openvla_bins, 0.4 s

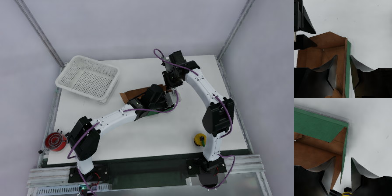R 130 -60 957, -27 15 95, 89 -34 31, 37. L 111 27 900, 75 -9 65, 30 93 -21, 32. Camera 959, 0 -48 -88

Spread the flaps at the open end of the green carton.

128 128 128 129 128 128 0 128 128 128 128 127 128 0
